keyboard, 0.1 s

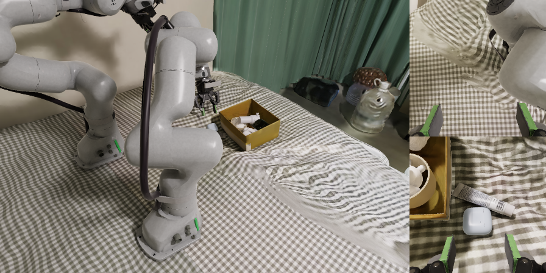R 20 731 1098, 20 84 -50, -89 -6 -46, 61. L -209 395 1184, 36 86 36, 65 4 -76, 87. Camera 808, 0 63 78, 100 1 0

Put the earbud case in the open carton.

R> d3 f9 s5
